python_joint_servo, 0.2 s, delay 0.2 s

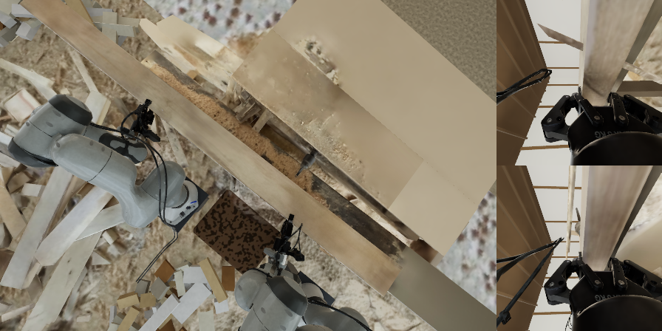R joints 92 44 0 -155 -107 85 109, 248 -87 28, 94 34 -3, -3 -1 -100, 53. L joints 91 43 -1 -139 -110 92 92, 247 819 27, 94 34 -5, -4 -2 -100, 53. Camera 196 127 1094, 11 9 -99, 63 -78 0
right.servo_j([1.601, 0.767, 0.007, -2.708, -1.872, 1.487, 1.899])
right.gripper.move(0.053)
left.servo_j([1.591, 0.743, -0.015, -2.430, -1.912, 1.611, 1.613])
left.gripper.move(0.053)

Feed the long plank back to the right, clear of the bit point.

right.servo_j([1.610, 0.761, 0.008, -2.735, -1.848, 1.460, 1.921])
right.gripper.move(0.013)
left.servo_j([1.600, 0.733, -0.025, -2.460, -1.904, 1.565, 1.639])
left.gripper.move(0.012)
